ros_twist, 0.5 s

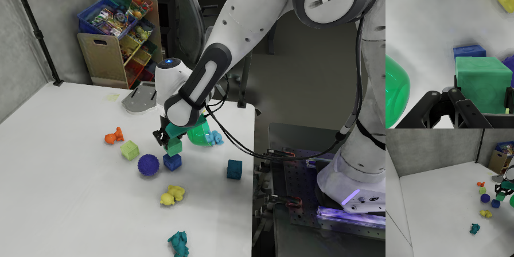R 575 -97 126, 2 1 -100, 72 69 2, 49. Camera 393 504 813, 12 -71 -70, -99 -17 0

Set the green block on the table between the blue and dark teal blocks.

twist: {linear: {x: -0.178, y: -0.002, z: -0.105}, angular: {x: 0.03, y: -0.02, z: -0.85}}
gripper: {position: 0.008}
